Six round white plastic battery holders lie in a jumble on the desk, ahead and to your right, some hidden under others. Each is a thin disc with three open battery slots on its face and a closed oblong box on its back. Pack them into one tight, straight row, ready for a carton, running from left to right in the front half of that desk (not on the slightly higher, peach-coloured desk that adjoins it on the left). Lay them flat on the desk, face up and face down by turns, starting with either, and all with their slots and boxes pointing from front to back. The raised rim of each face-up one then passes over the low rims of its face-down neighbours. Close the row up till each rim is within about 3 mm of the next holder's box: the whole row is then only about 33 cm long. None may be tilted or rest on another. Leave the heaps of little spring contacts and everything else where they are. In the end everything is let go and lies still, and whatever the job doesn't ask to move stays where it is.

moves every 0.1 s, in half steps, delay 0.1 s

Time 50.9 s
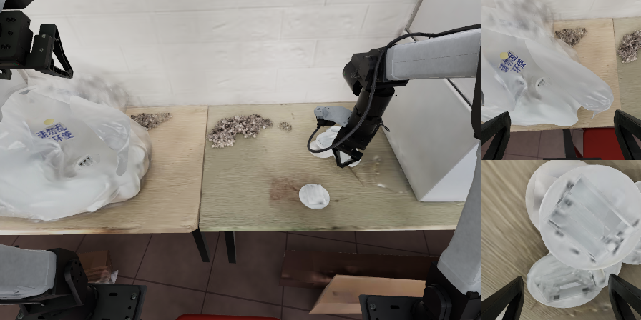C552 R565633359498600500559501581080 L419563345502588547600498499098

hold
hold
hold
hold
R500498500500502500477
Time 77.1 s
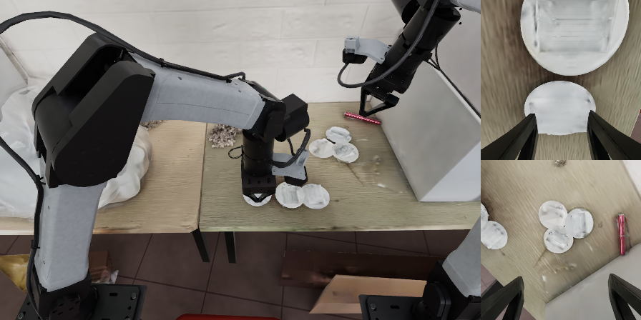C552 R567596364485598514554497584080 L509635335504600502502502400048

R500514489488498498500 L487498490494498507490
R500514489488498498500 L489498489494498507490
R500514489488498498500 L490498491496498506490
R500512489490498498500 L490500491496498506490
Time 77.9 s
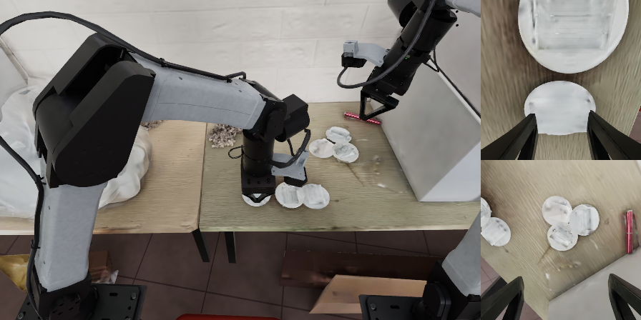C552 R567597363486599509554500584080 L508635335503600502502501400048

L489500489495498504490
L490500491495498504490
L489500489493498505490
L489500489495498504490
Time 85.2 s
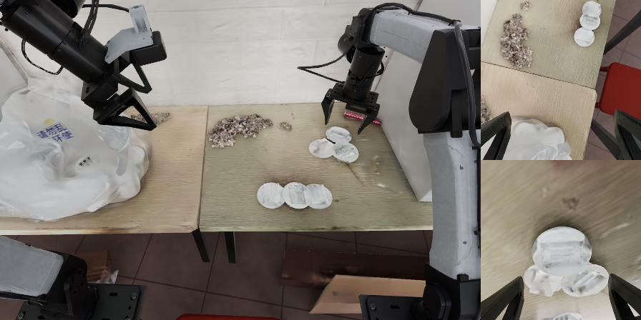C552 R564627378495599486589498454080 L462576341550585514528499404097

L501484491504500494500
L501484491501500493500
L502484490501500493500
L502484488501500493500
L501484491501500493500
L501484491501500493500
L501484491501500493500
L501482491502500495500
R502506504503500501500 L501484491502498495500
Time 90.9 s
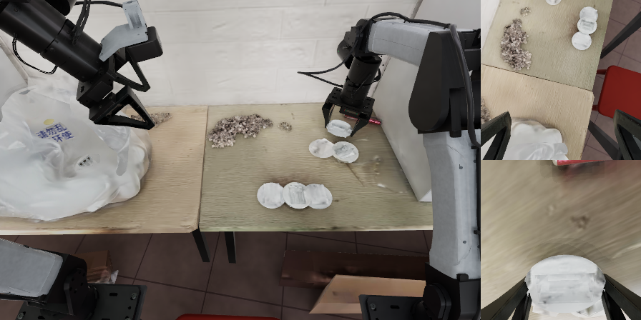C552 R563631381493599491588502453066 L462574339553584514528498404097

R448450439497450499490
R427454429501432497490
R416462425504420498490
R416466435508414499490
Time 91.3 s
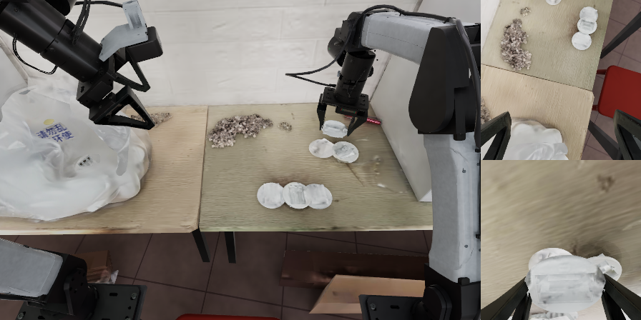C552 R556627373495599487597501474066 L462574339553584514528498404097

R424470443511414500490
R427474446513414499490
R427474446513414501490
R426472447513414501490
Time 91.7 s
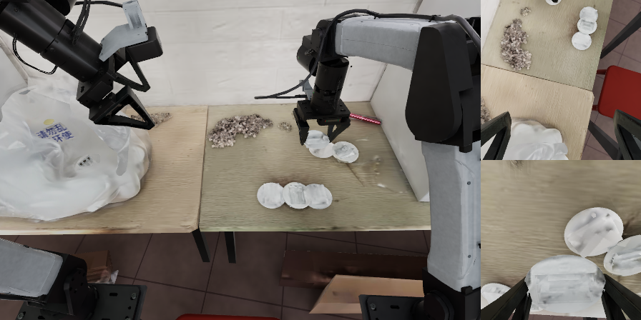C552 R542625362500599487599502517066 L462574339553584514528498404097

R424478447514414503490
R424482447512416504490
R425490445510416504490
R426492447510416504490
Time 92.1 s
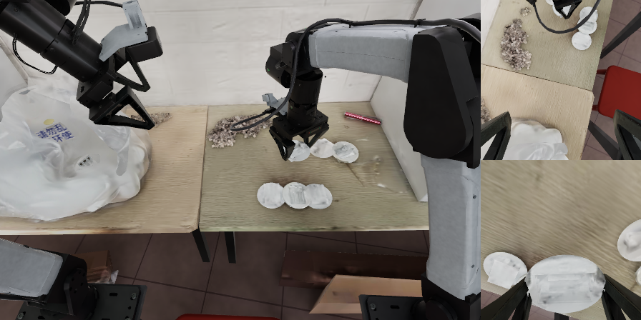C552 R528624351504600491579503561066 L462574339553584514528498404097

R425494445511414506490
R423494446511414506490
R421492446510414509490
R421492446510414509490
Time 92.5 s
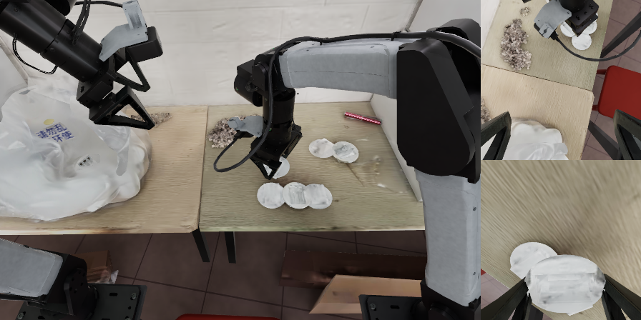C552 R515626342504600495546503589066 L462574339553584514528498404097

R426496447508418508490
R427498446508420508490
R450520463507440506490
R470542476506460504490
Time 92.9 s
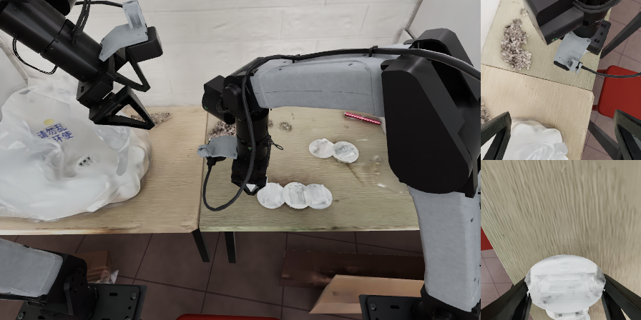C552 R505627335502600498512501599066 L462574339553584514528498404097

R492552490503478501490
R499552498503490501490
R496540502503494501490
R499532498
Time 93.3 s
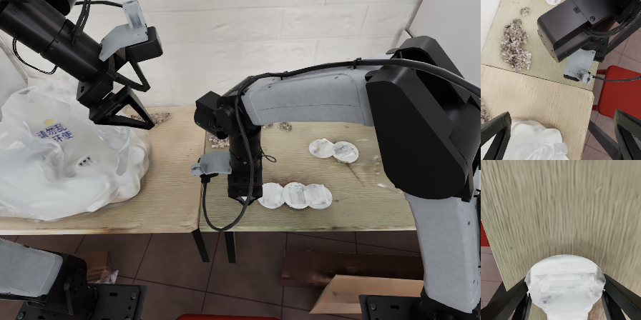C552 R502634332501600500500500600066 L462574339553584514528498404097

R499520498
R503514497
R507514495
R508514492
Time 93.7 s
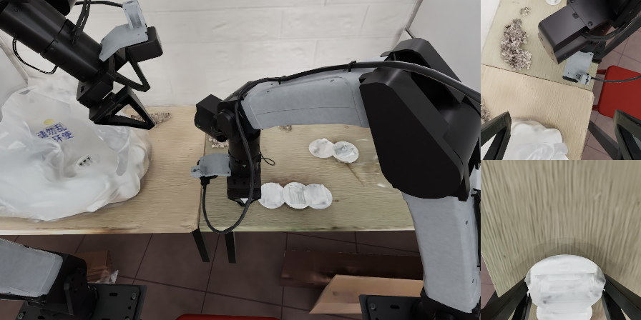C552 R501635333499600501499499600066 L462574339553584514528498404097

R508514492
R508512492
R508512492
R510512492
R508512492
R508512492
R508512492
R510512492
R508512492
R508510492
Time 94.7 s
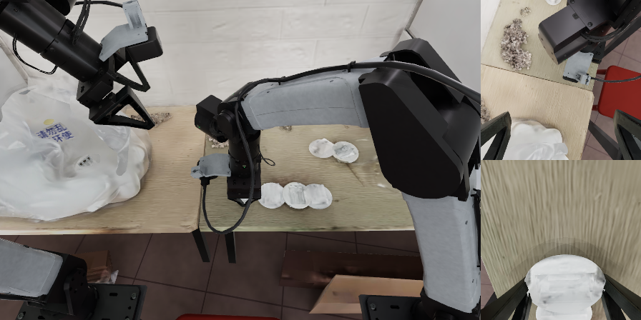C552 R501635333500600501499499600066 L462574339553584514528498404097

R506508493
R507508495
R507508495
R507508495
R506508493
R506508493
R505506496
R503504497
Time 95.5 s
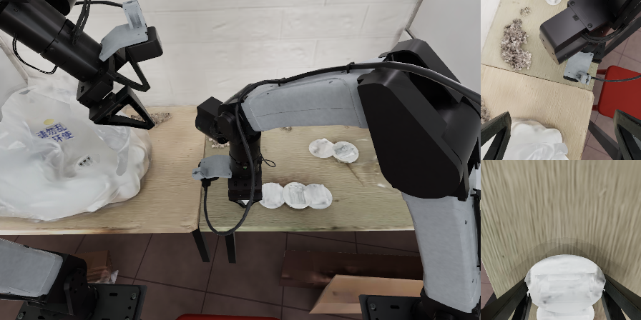C552 R502636333500600501499499600066 L462574339553584514528498404097

R503504497
R503504497
R504504498
R503504497499500498516
R503504497499500498516
R503504497499500498512
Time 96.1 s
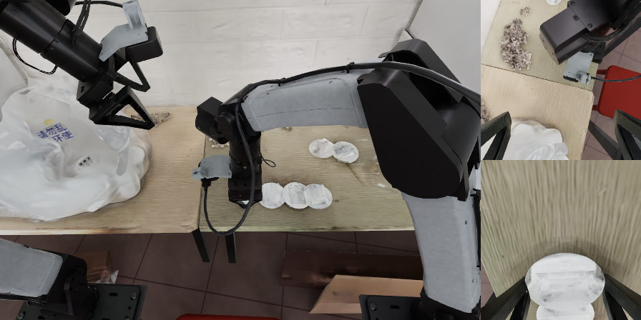C552 R502636333500600501499499600074 L462574339553584514528498404097

R503504497
R503504497
R503504497
R503488497
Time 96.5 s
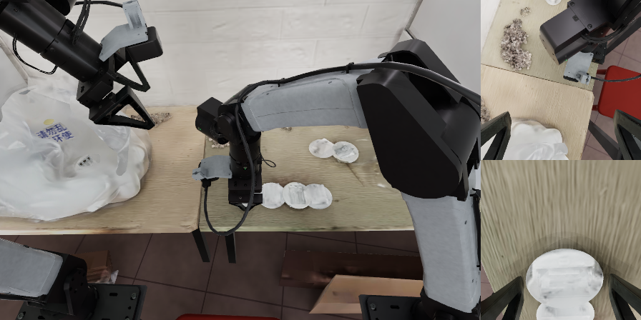C552 R502636333501600501499499600080 L462574339553584514528498404097

R502470499
R515446505500508500500
R525424513500518500500
R558422534503542503500
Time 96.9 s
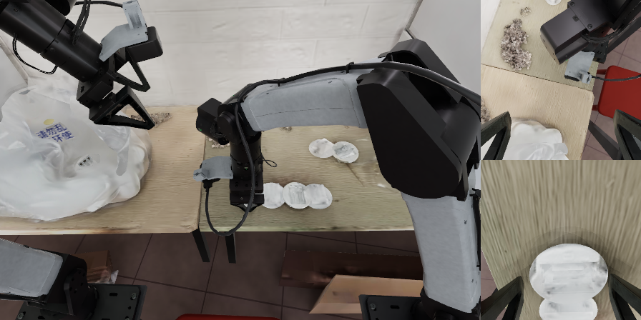C552 R504635332504600498500502600080 L462574339553584514528498404097

R590424553504564505500
R618434563506578504500
R629452559503584503500
R630468552501580502500
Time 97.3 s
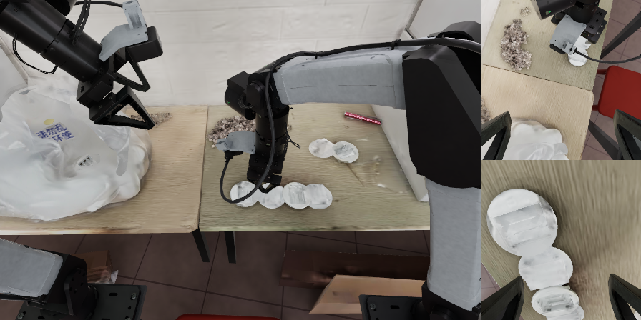C552 R517628341502600499529500596080 L462574339553584514528498404097

R626474553503578501500
R626472558503576503500
R624472558505574502500
R624470558505574502500
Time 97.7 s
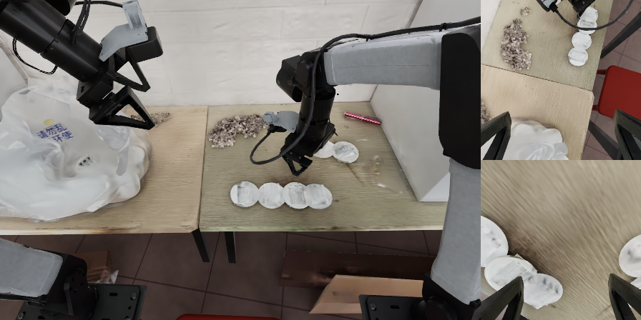C552 R539628350503600497564500576080 L462574339553584514528498404097

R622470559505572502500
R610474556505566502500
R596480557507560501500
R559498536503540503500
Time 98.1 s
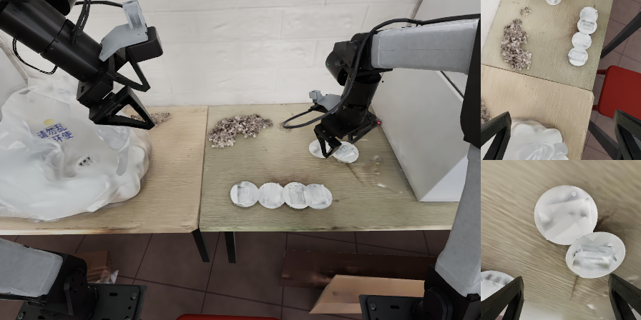C552 R559626360502600498588499548080 L462574339553584514528498404097

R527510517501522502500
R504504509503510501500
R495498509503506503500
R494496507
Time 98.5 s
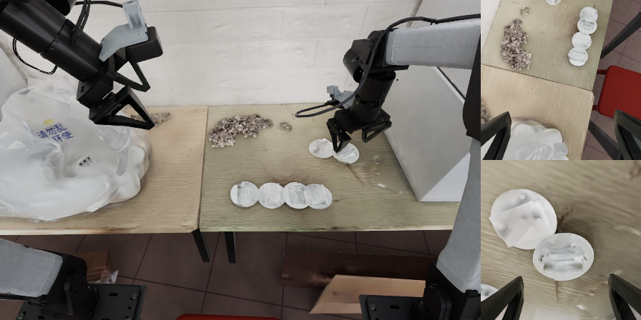C552 R565628362502600498593499537080 L462574339553584514528498404097

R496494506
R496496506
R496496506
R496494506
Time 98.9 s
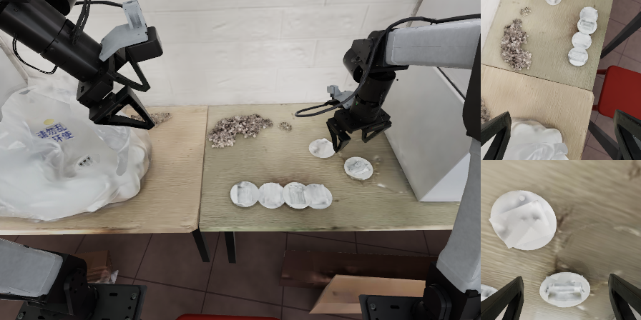C552 R565628362501600498593499536080 L462574339553584514528498404097

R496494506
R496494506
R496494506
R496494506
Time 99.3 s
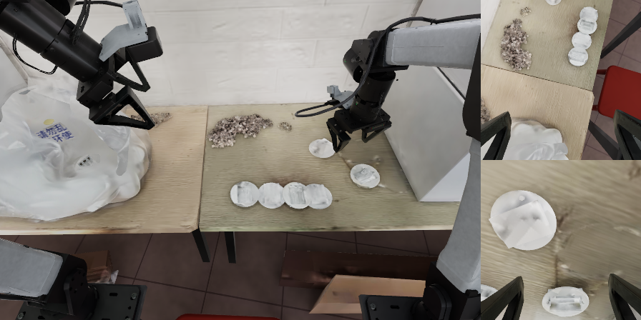C552 R565628362501600498593499536080 L462574339553584514528498404097

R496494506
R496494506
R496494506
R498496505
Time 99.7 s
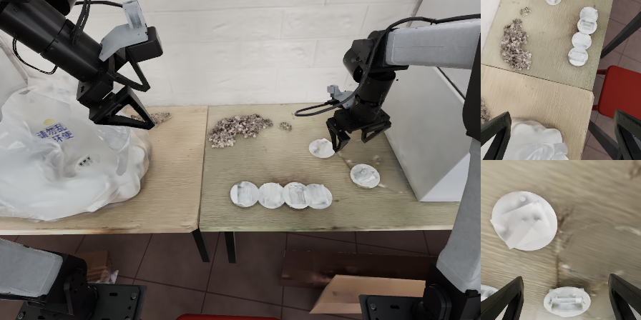C552 R565628362501600498594500535080 L462574339553584514528498404097

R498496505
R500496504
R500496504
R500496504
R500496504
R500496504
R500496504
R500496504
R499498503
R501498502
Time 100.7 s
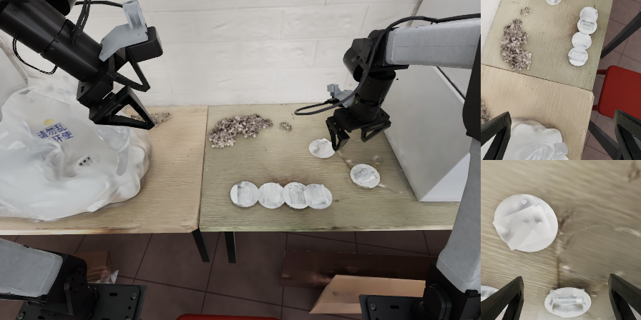C552 R565627363500600498594500535080 L462574339553584514528498404097

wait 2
R508496484
R514492466
R527486430
R539476401
R542476409
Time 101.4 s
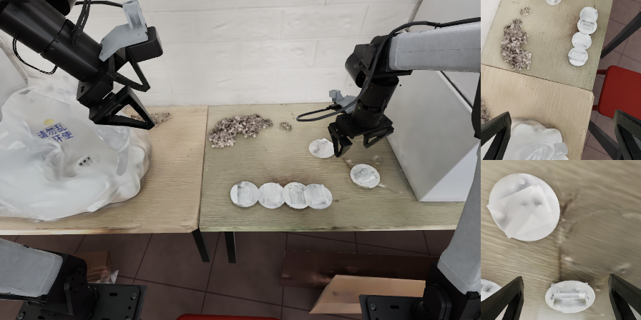C552 R566628356500600497594501534080 L462574339553584514528498404097

R536484426506496500500
R522502458504494500500
R511514476502494499500
R505512491
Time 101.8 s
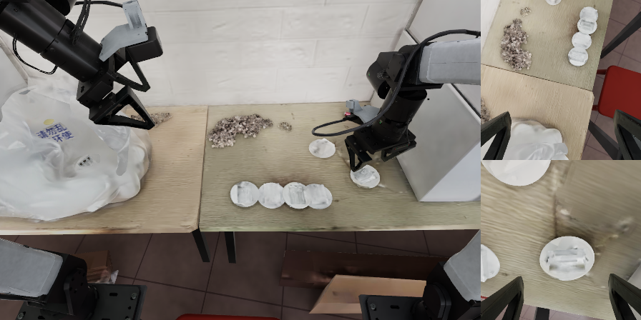C552 R571626346500600498594501534080 L462574339553584514528498404097

R504506494
R505504491
R504504490
R505504487
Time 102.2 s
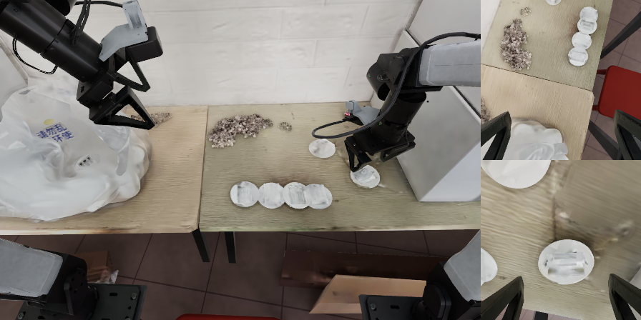C552 R571626347500600500594500534080 L462574339553584514528498404097

R505504487
R505504485
R505504485
R505504485
R505504485
R505504485
R505504485
R505502485
R505502485
R504500490
R505498491
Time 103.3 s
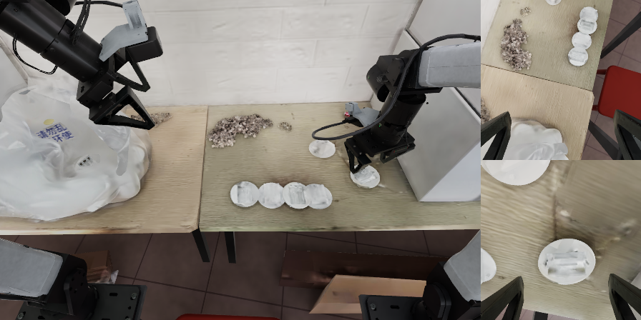C552 R571627346500600499594500535080 L462574339553584514528498404097

R505498491
R505498491
R505498491
R505498491
R503498492
R503496497
R502496499
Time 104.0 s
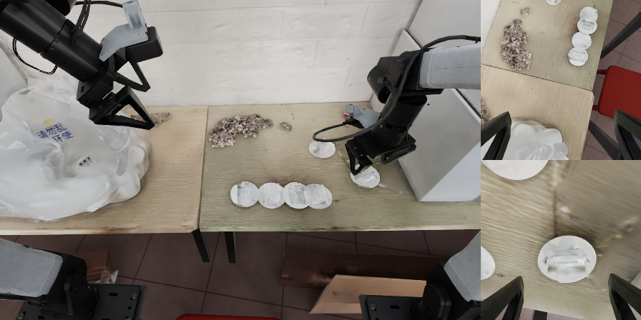C552 R572627345500600499593500536080 L462574339553584514528498404097

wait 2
R502508499
R504518500
R504530500
R503534503500498500500
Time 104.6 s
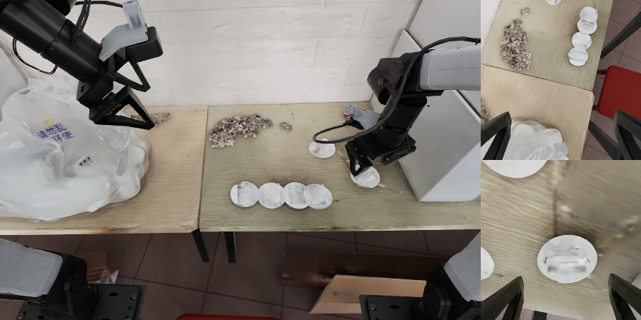C552 R572628345500600499593500536080 L462574339553584514528498404097

R502534506
R500532506
R502534504
R500536500
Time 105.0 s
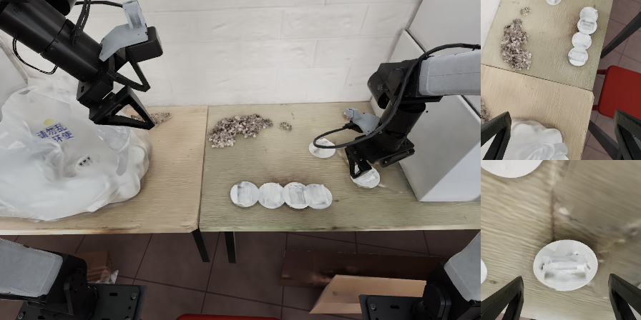C552 R572631345500600500593500536080 L462574339553584514528498404097

R500536500
R500532500
R500528500
R500526500
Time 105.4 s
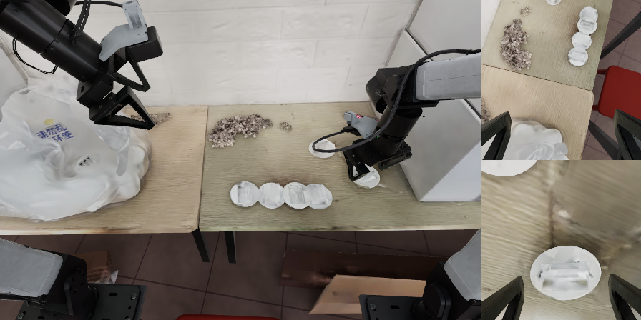C552 R572633345500600501593500537080 L462574339553584514528498404097

R501524497
R501522497
R500520496
R500520496
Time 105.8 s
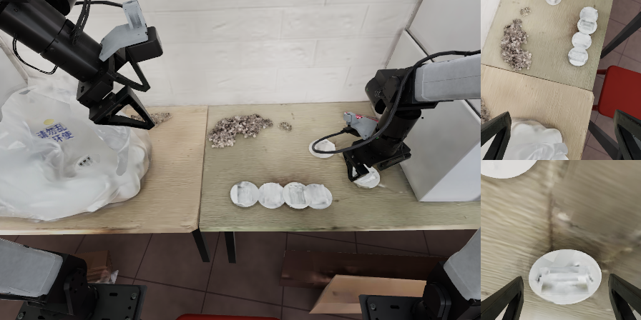C552 R572634346500600501593500537080 L462574339553584514528498404097

R500520496
R500520496
R500518496
R500518496
R500518494
R500518494
R500518496
R500518496
R500518496
R500518496
R500518496
R500514496
R499508498
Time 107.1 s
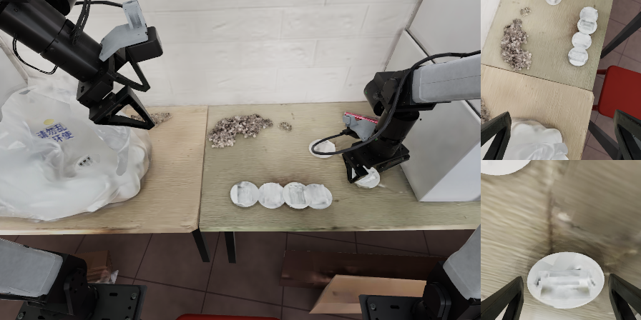C552 R572636345500600499593500537080 L462574339553584514528498404097

hold
hold
hold
R499502498500500500477
R499502498499500498477
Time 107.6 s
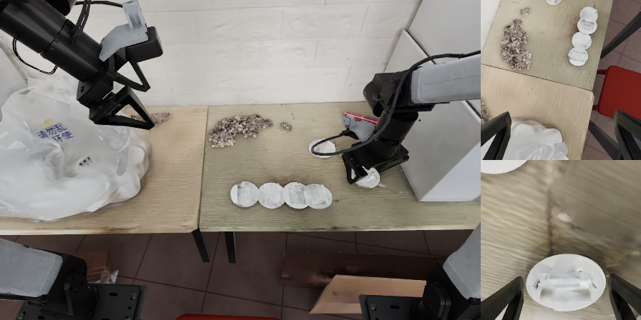C552 R572636345500600499593500537075 L462574339553584514528498404097

R499502498499500498487
R499502498499500498492
R499502498500500500492
R499502498500500500492
R499488498
R499476498
R499450498
R499426498
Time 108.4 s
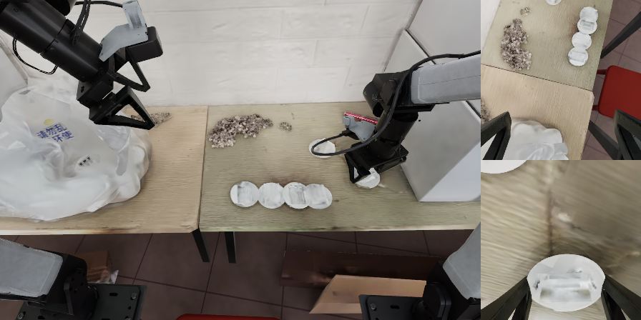C552 R572636344500600498593501537066 L462574339553584514528498404097

R490418498502482499490
R482420494504466500490
R474440480502446499490
R464456472500430500490
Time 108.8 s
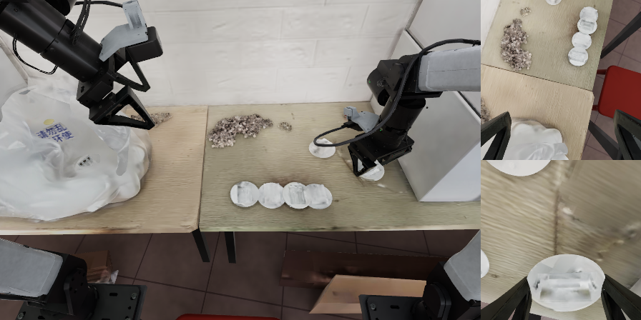C552 R571628344500600498589501546066 L462574339553584514528498404097

R462462471500420500490
R462466471503416501490
R463474468501414502490
R464484465500412500490
